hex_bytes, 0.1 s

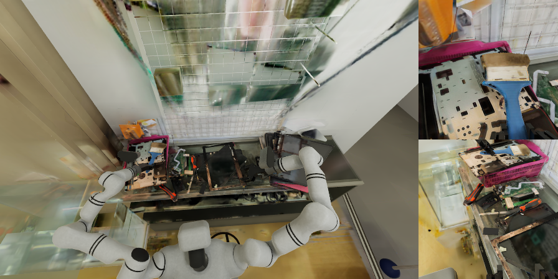R 153 789 402, -66 73 17, 25 0 97, 48. L -373 869 513, 10 75 66, 99 0 -15, 32. Camera 1022, -2 78 63, 100 3 0

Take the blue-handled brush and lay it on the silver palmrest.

80080080080080080039780C77482E88A7FB786FFF
